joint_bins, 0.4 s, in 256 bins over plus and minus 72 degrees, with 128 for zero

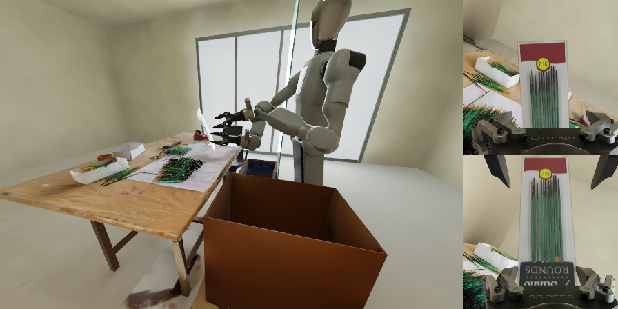R joints -16 77 -75 72 37 9 72, 632 48 156, 98 16 15, 8 -90 42, 79. L joints 55 -67 5 -114 -56 11 -53, 606 88 254, 97 -5 -24, 5 -91 40, 101. Camera 455 953 362, 4 -94 -34, -100 -5 0

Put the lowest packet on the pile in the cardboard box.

128 128 128 128 128 128 128 163 128 126 128 129 129 126 127 255
